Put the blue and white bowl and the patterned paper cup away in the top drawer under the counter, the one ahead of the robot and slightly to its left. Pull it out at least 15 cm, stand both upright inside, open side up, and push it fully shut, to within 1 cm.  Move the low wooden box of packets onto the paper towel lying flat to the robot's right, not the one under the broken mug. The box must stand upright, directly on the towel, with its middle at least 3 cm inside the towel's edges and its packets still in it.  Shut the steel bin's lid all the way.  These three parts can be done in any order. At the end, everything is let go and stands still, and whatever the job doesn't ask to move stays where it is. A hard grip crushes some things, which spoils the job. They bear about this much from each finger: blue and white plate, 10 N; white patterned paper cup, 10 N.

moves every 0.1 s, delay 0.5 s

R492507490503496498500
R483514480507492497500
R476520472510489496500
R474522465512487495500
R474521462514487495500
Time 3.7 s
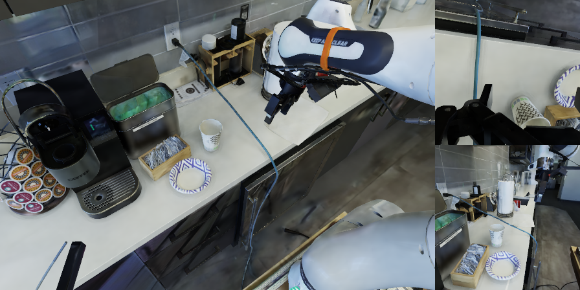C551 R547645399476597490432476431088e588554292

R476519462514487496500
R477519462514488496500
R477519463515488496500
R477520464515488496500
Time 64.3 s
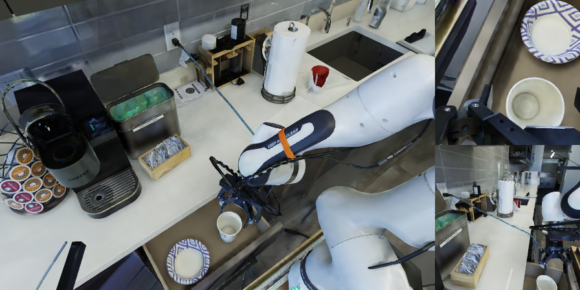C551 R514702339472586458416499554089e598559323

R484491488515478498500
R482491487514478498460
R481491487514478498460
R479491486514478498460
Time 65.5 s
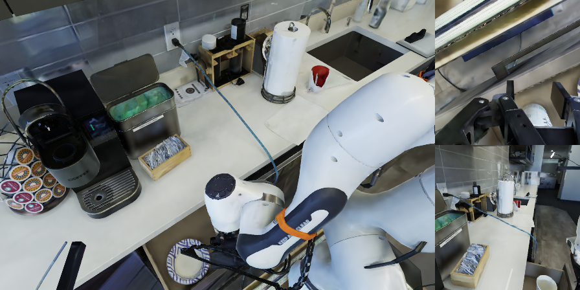C551 R518706314519598494403518487036e583554312

R465508475512476497500
R464518480509481498500
R464524486507485499500
R462526489505488501500
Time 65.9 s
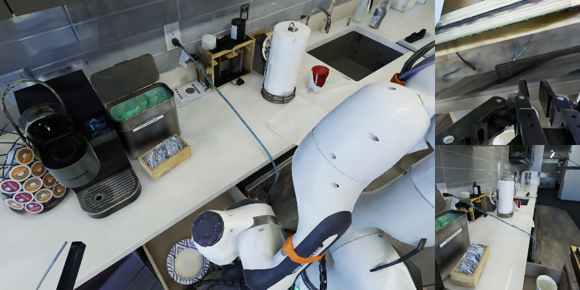C551 R518706307525596512410528467019e576553310

R462519490502492503500
R463516489500493504500
R463513487499494505500
R463511486498495506500e481508473
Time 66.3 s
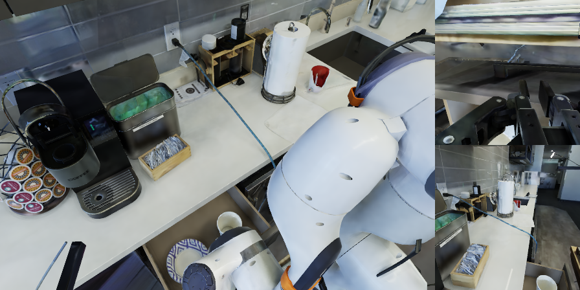C551 R518712302529592528420539454019e562553304

R463509485497495506500e486508473
R464507484497496506500
R464506483496496506500
R464506484495496506500
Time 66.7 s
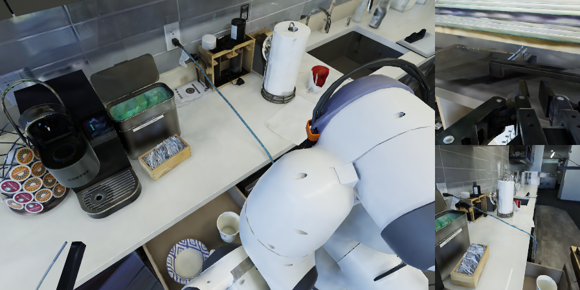C551 R518718302531589534425545452019e550556295

R464506484495497506500
R465504484494497506500
R465501483494497506500
R466498482493497506500
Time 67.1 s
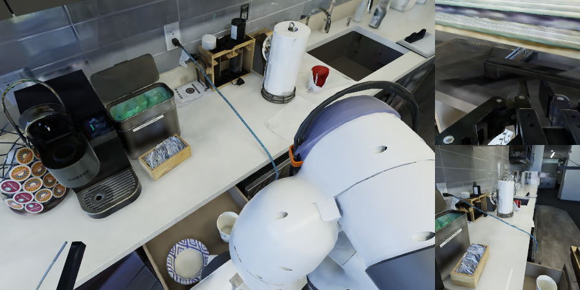C551 R517723302530587539427547451019e544559287

R466497481493497506500
R467496481493497506500
R467495481493497506500
R473495485494498504500
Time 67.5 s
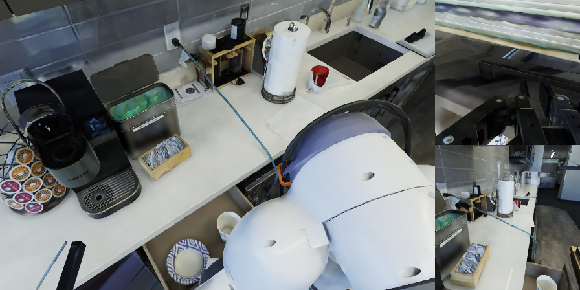C551 R516725303530587540427548451019e541560283

R482495490496499503500
R492496495
R498497498
R502498499
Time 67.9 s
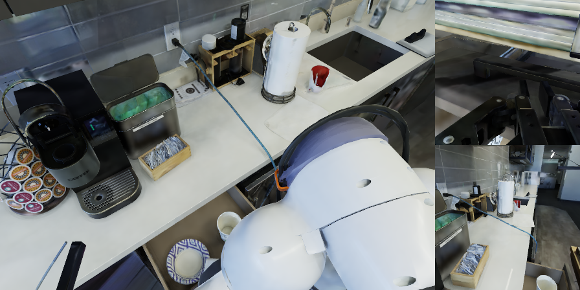C551 R514726301528588539427545449019e540561283

R503498499
R504499499
R504499500
R504500500
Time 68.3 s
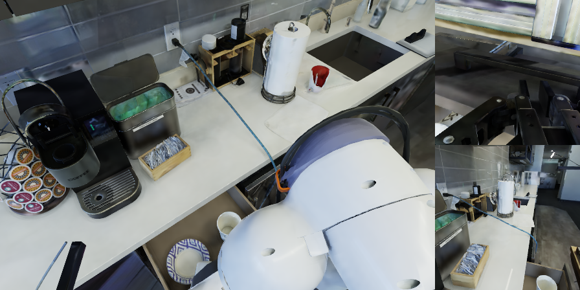C551 R507725299524590536426541447019e541561282

R503500500
hold
hold
hold
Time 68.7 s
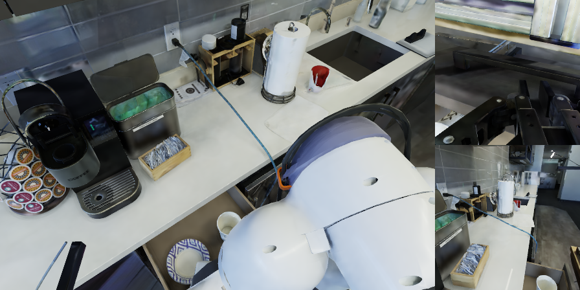C551 R507724298524590536426541447019e541561283

hold
R496500505501499500500
R493500510502499501500
R489500515503498501500
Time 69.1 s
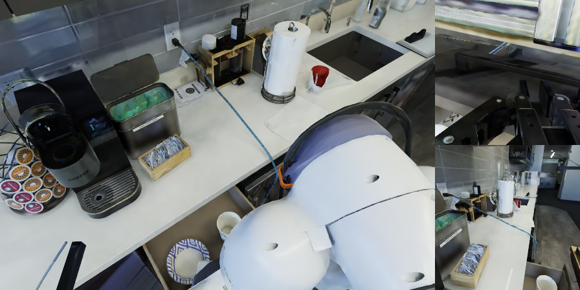C551 R508724298524590535426541447019e541560283

R486500518503497502500
R479501525506495504500
R473502530508494505500
R466503537511494507500
R460504544513494508500
R462504541513494507500e481519466
R459505543514494507500e478523460
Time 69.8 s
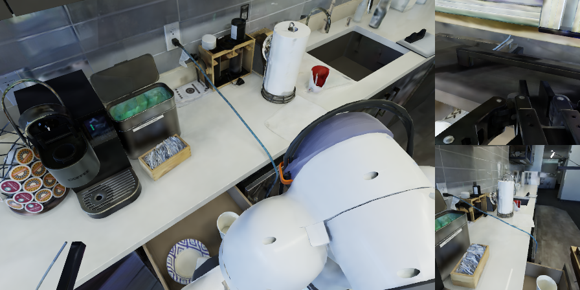C551 R507724302523590536426540447019e541560284

R457505545515493508500
R460505540514493508500
R458504543514493508500
R456504545515493508500
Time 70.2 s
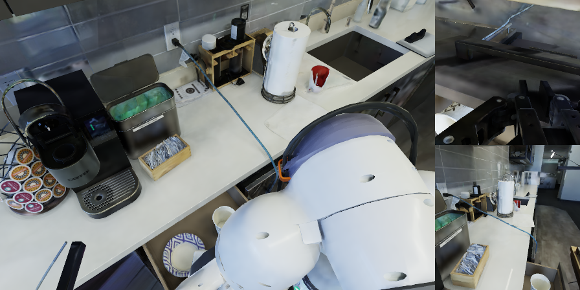C551 R502724308518590541426539446019e540561282

R460503541514493508500e478536454
R457503543514493508500e477543448
R456503545515492509500
R459503540514492508500
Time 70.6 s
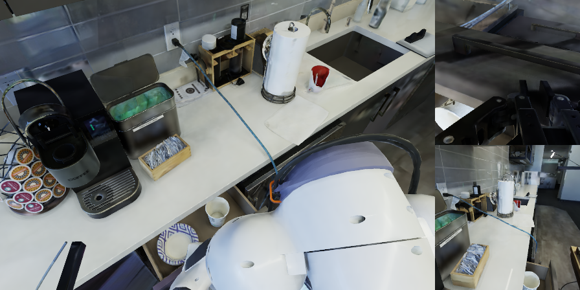C551 R494724319510586550426540446019e535566275

R460502540515492507500
R461502538514493507500
R464502535513493506500
R467502532512494506500
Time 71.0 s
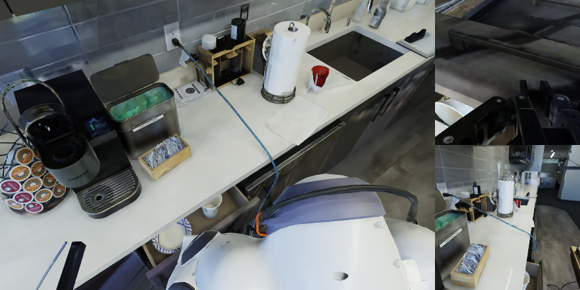C551 R486725328503583556425539446019e531573266

R473501525510494504500
R476501521508495503500
R479501518506496502500
R480501517505497502500
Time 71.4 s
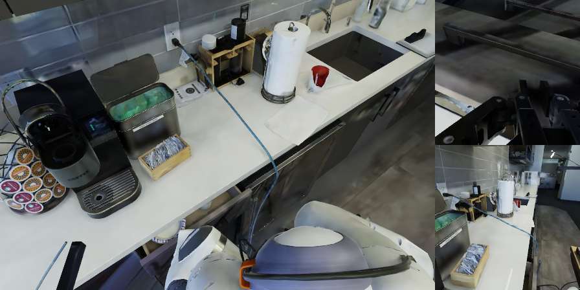C551 R480725335497578562425539446019e527581257

R483501515504497501500
R483501515504498501500
R483502516503498501500
R483502518503498501500
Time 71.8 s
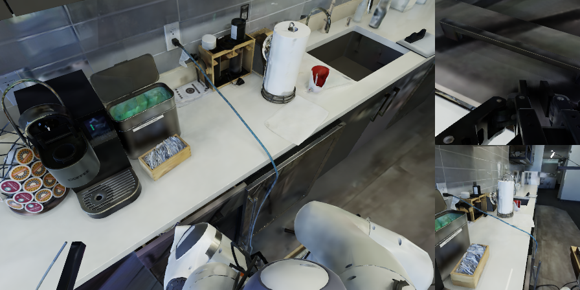C551 R475726341492574567426540447019e524588252

R483502518503498501500
R485502516503498500500
R486502514503497500500
R488502512503497500500
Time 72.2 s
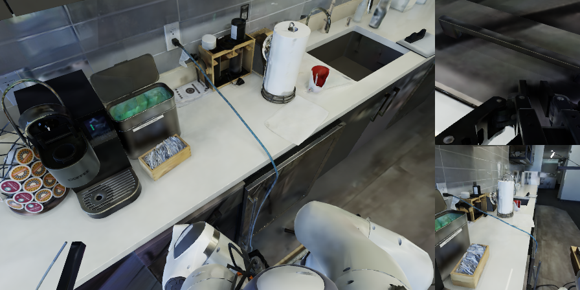C551 R474725343492573567426540447019e524590251

R489503510503497500500
R490503510503497500500
R490503510503497500500
R490503509
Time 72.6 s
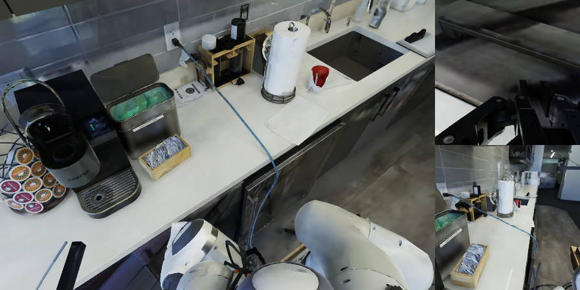C551 R472725345491573567425540447019e522591252

R492503507
R493502506
R495502504
R496501503
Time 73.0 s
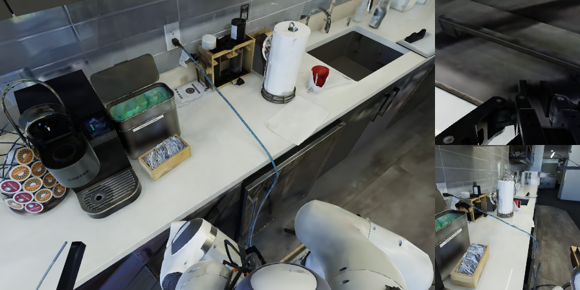C551 R471725345491573568426541446019e522592252

R496501503
R496500503
R496500503
R502499495
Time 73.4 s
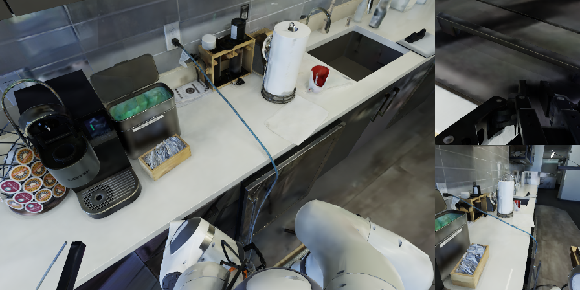C551 R470726346490572569426541446019e521593251

R509497486
R517490476
R526483467
R530483468
R535468470500502499500
R538455474498502500500
R534439484497502501500
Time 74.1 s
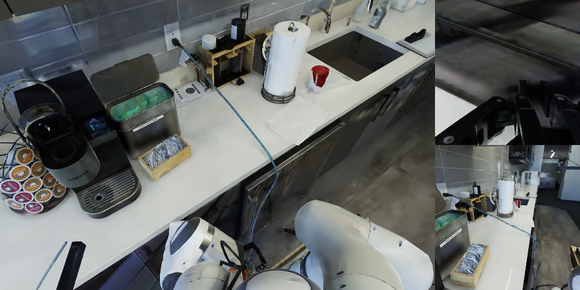C551 R470725345489572569426540446019e523593250

R534433491495502501500
R532435499494502500500e577431541
R532442505493501499500e574441544
R527452514493500498500
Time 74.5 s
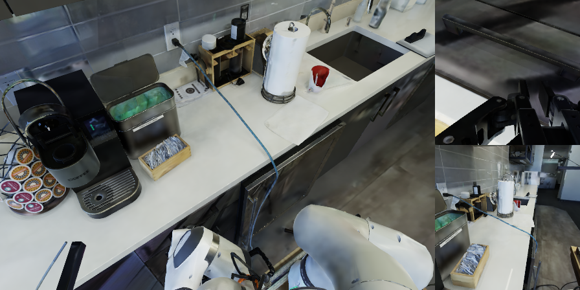C551 R472717339485569571426540446019e534587246

R522459522493500498500
R514467532494499499500
R507472540495499499500
R501476544496498500500
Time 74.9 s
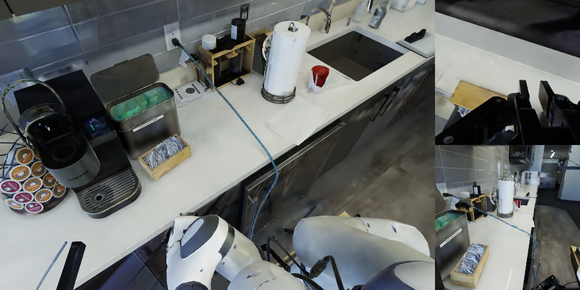C551 R472689342478566572422533446019e553572250

R493477546496498500500
R489477549495497501500
R486478551495497501500
R484479552494497502500
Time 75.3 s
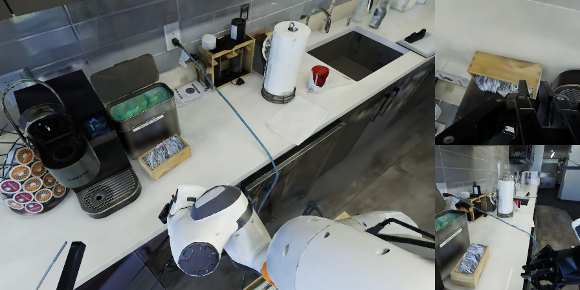C551 R472670353474566570421527445019e564564257

R482481552493497502500
R480482551493496502500
R479483550493495503500
R477484550493495503500
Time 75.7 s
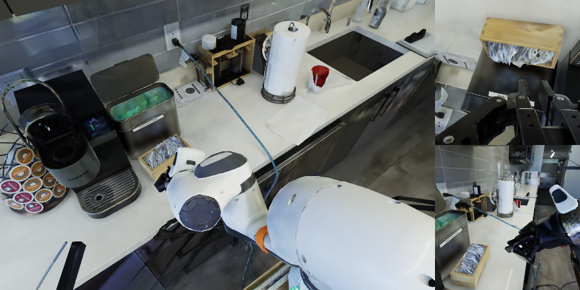C551 R467655369468563571420522445019e562562263

R476485551493495503500
R474485551493495503500
R473486552493495504500
R470489552492496504500
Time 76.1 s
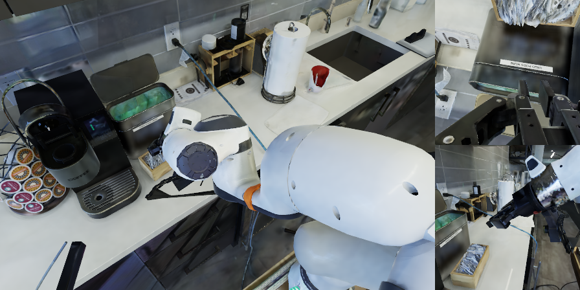C551 R462642385464561571419517444019e559558273

R467492552492496503500
R466502546492496502500
R466511540491496500500
R466518536491497499500
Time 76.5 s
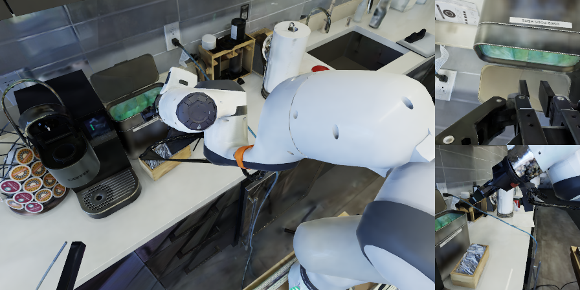C551 R456627402458557570419511442019e559554288

R472525524491497498500
R470529523492498497500
R468531524492498497500
R464530528493498496500
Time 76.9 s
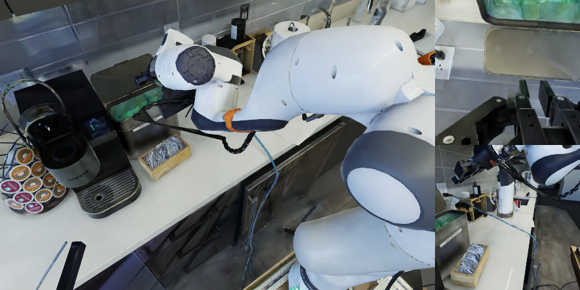C551 R449612421452553569420505440019e560554305

R469532522493498496500
R466536524493497496500
R464539526494497495500
R460541530494497495500
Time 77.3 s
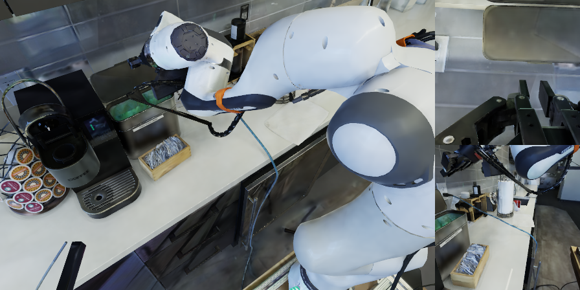C551 R444609430450553568420502440019e559555317

R464541522494497495500
R462543523494497495500
R461544525494498494500
R459543526494498494500
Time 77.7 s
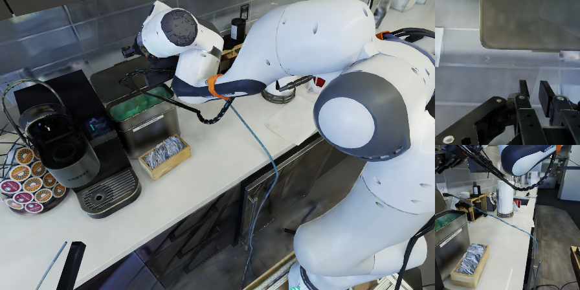C551 R438607441449553568420500440019e557560330

R462543521494498494500
R465549515495497495500e471534530
R470554510495497494500e473531524
R473556504495497494500
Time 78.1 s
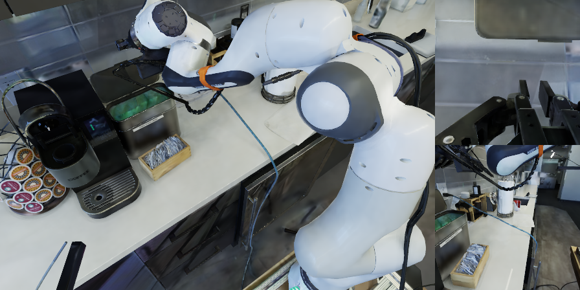C551 R431608451449553568420500440019e554566340

R475555500494497494500
R478553496494497494500
R481552493494497494500
R483553491494498494500
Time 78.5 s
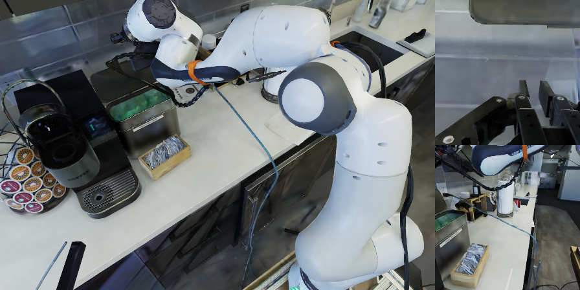C551 R425609459449553568420500440019e549573348

R484553489495498494500
R484553488495498494500
R485551488495498495500
R485548487494498495500
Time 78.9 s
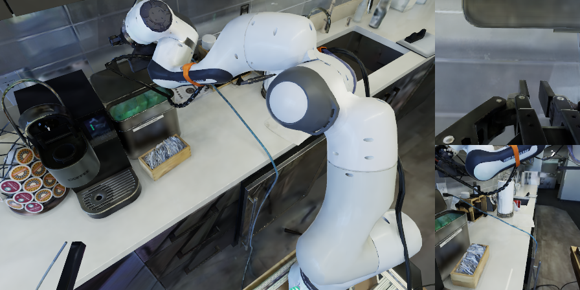C551 R422613463449553568420499440019e546577351

R486545487494498496500
R486544486494498496500
R486543485494498496500
R486543485494498496500
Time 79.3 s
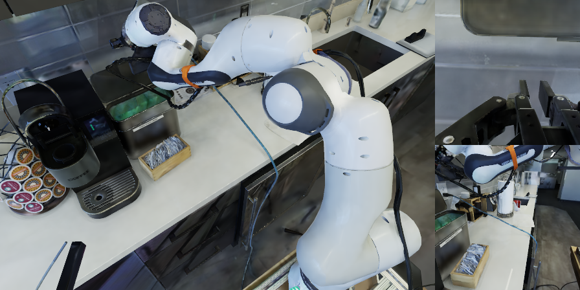C551 R422616463449553568420501440019e545578352

R486543485494498496500
R488539486495498496500
R493528490497499496500
R499514495498500497500
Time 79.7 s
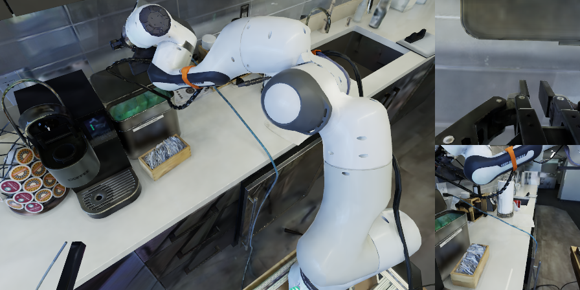C551 R422616464449554568420500440019e545579353

R504502499
R505496501
R505495500
R504495500
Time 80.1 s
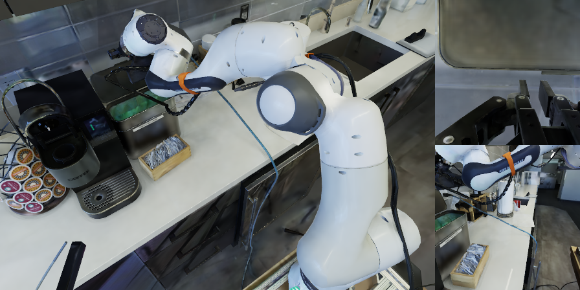C551 R418625461449557564422499438019e543581354

R504495500
R503497499
R502500499
R501502498
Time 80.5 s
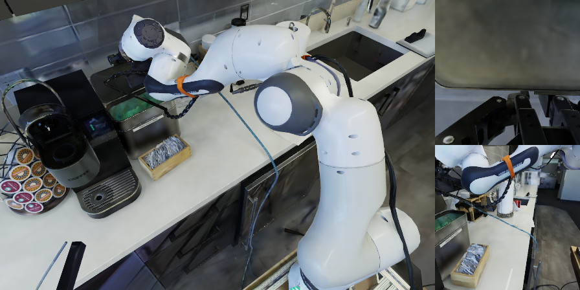C551 R417628460450559564421500438019e542582354

R500503497
R500503497
R500502497
R500501498
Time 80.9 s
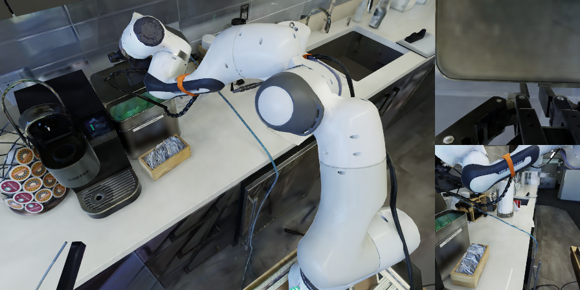C551 R418626461451558564421501439019e542581354

hold
hold
hold
hold
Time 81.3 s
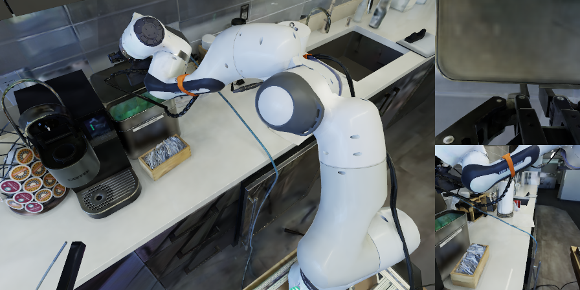C551 R418627460451559564421501438019e543581354

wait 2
R507499489498500499500
R516498479496500497500
R524498470493500495500
R530500464492500492500
R534506461491501491500
R535511460491501490500
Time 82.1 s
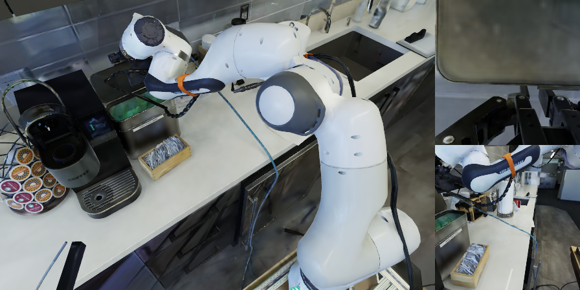C551 R418627460451559564421500438019e543580353

R534518462491501491500
R533521464491501491500
R531526469490501491500
R528528473489501490500
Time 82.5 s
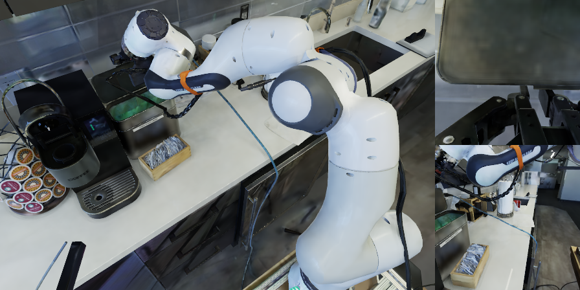C551 R423626453452565559422499437019e548575350

R523528479489501490500
R518526485490501491500e499497495
R512519491493501494500e497500498
R507515496495501495500
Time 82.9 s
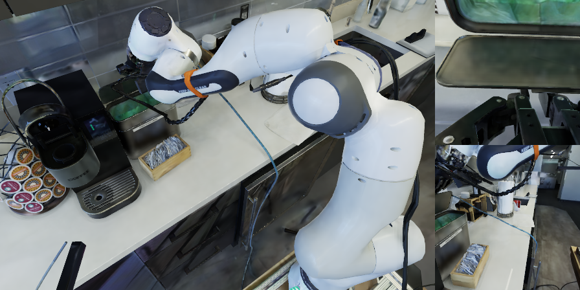C551 R432632440459576551422499437019e553568343

R504511500496501496500
R501509502497501497500
R498507504497501498500
R496504506
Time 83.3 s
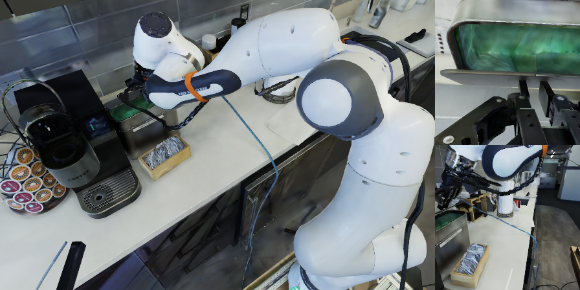C551 R438642433466584542422500437019e555566341

R494504507
R493504509499501500500
R493506509
R493507509498501500500
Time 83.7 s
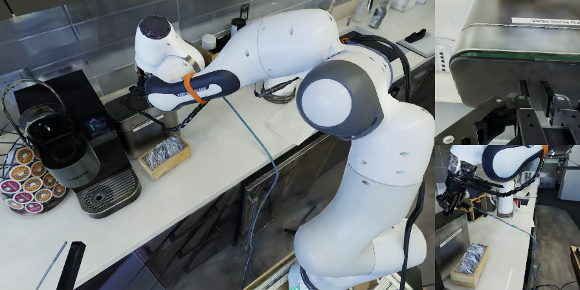C551 R441647430471588537422501437019e555566341

R492505509
R492505509
R492505509
R492505509
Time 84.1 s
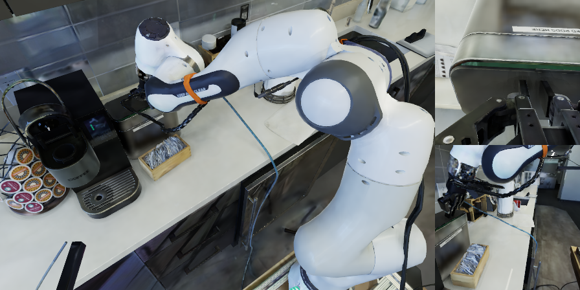C551 R442649430473589536422501438019e554566341

R492505509
R492505509
R493505508
R493505508
R494505508
R494505507
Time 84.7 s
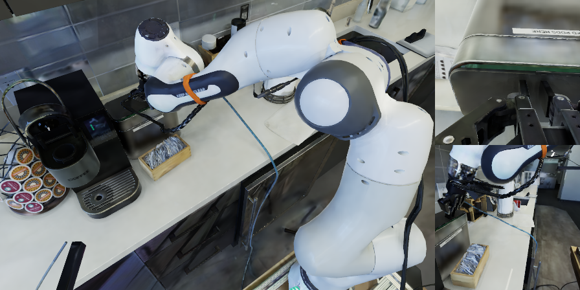C551 R442650430473590536422501438019e554566341

R500494499
R507483491
R516481479497500498500
R526480470496499496500
R527481471497499496500
R533492475497499494500
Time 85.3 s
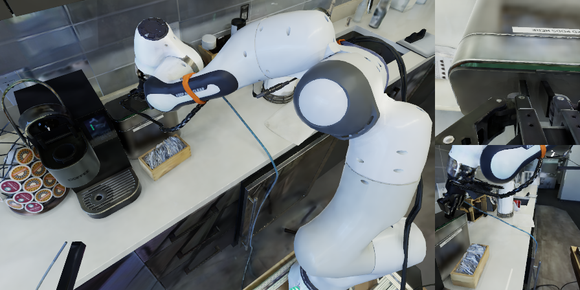C551 R442650430473590535422501438019e554566341

R537504479496498493500
R536510483496498493500
R535517492496498494500
R533522498496499494500
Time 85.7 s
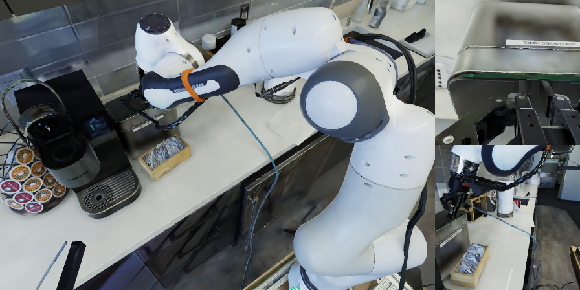C551 R445647423474592528423498437019e556563337

R530524502496499495500
R526528505496498496500
R521530507495498497500
R516531509496498497500
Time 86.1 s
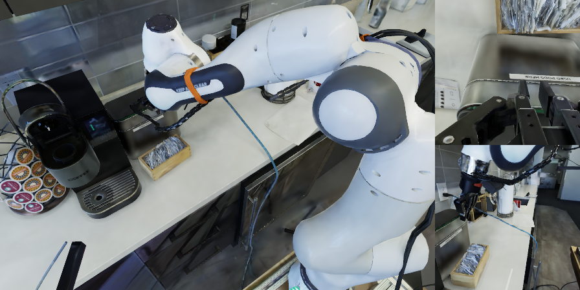C551 R455652416481596521424500435019e558560331

R509522510497499499500e498508515
R502519512e496509516
R496516512501499500500
R492514511
